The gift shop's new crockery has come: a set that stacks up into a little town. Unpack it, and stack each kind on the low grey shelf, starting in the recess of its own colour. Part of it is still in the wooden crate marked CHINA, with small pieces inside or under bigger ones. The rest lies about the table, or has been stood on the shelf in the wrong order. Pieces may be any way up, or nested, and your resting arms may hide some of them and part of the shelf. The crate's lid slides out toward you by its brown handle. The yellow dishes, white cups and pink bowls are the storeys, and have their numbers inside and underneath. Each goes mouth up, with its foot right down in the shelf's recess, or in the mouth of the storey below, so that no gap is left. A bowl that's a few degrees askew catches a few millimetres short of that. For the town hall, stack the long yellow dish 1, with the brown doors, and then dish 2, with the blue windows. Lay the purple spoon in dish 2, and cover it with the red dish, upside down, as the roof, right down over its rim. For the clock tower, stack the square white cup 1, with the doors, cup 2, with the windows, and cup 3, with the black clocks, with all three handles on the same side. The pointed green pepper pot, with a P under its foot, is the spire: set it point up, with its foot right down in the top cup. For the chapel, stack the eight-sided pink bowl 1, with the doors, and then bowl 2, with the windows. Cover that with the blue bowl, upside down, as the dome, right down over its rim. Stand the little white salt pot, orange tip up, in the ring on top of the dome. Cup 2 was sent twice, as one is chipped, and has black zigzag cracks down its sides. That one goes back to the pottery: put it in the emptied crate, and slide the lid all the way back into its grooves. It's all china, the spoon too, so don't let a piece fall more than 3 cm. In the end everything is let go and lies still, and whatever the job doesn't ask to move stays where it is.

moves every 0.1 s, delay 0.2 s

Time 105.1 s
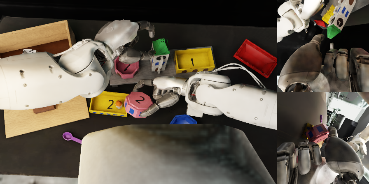C572 R504670294427546449520443420082e606600257 L507637325568571519498476597056e407575261

R495484508471512510490 L466495476522510497517
R494484509472512512490 L468496477522509497508
R495484510472512512490 L469498478521509497500e478518469
R496485511472510513490 L478511485514506498500e487521480
R496484512473510514490 L485522492508503499500
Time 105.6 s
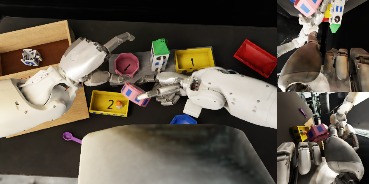C572 R502662299411502455519412457082e605605256 L490634312577555532513437577089e396580248

R496485512474510515490 L499524497503502500500
R497485513475510516490 L508524502
R498484515475510517490 L510517503e505522504
R499484516476509518490 L509510503e503516501
R500486514479508517490 L504505502
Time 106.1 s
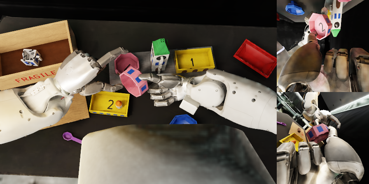C572 R500654306410459483542409497082e603611254 L489644311579552533514432572089e395589246

R501488513482508515490 L501501500
R501492509489505509490
R500496504495502504490 Le497510492
R500498502 Le497510493
L499502500
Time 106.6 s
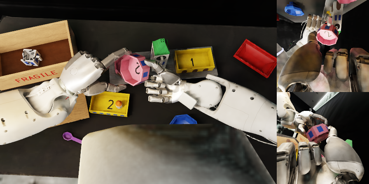C572 R501649311421439506561422514082e602615252 L490645312579552533514432572089e395592246

hold
hold
hold
hold
hold
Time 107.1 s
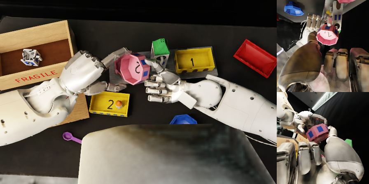C572 R500649311421439507561422514082e602616252 L490645312579552533514432572089e395594245

hold
hold
L504502501
L508504502500499501500
L508505502
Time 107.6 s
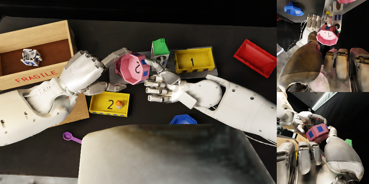C572 R500649311421439507561422514082e602616252 L491646312579552533514432572089e395595245

L507505502e502512499
L506504503e502514497
L505504502
L504502501
L502501501
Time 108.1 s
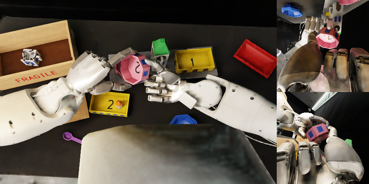C572 R500649311421439507561422514082e602616252 L494648313578553534514432572089e396599245

L501500501500500500460e499507496
L500500500500500500460e499506495
L499501500500499500460
L500500500500499500460
L500500500500500500460
